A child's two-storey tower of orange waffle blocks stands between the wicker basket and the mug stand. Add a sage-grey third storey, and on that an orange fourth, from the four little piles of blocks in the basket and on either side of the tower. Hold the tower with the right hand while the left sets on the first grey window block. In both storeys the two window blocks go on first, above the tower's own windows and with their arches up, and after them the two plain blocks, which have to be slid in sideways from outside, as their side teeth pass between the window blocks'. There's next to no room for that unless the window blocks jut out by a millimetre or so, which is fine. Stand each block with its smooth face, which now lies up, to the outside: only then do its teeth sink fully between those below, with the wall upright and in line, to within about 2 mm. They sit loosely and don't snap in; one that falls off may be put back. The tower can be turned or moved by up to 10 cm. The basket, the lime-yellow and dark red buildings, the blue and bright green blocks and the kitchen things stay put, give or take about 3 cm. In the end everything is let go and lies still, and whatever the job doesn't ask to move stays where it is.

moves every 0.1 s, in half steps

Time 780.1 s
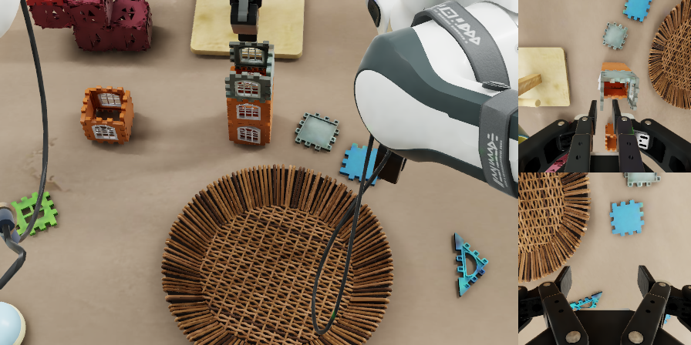C560 R536687370500600500544500590072e585581268 L492672403499600501494501400021e421598307

L504504511498508499500
L505504509
L503504505
L502502504
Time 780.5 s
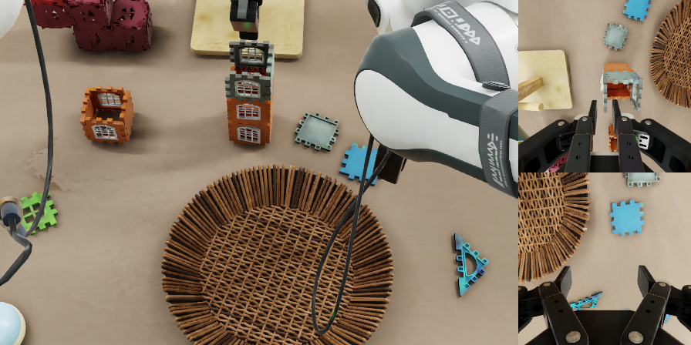C560 R536687370500600500544500590072e585581268 L493673404500600500491500400021e422600308

hold
hold
hold
hold
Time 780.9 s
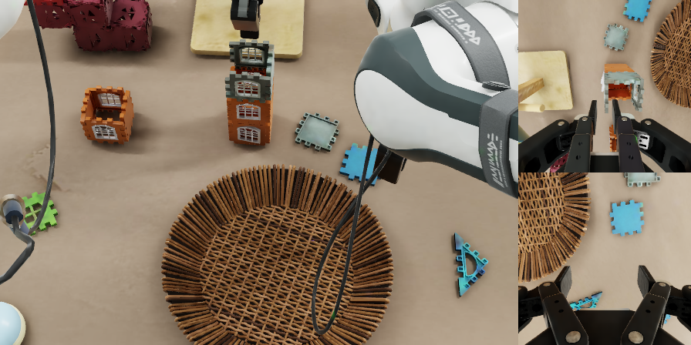C560 R536687370500600500544500590072e585581268 L493673404500600500490500400021e422600309

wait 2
L498504499
L500506497
L500516497
L500526497
L500534497
L500538500
L502534501
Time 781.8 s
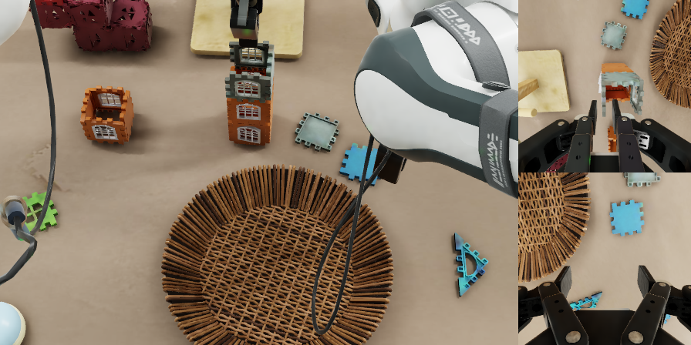C560 R536687370500600500544500590072e585581268 L493676403499600498490498401021e422601309

L502530504
L502528504
L502524507
L502522507
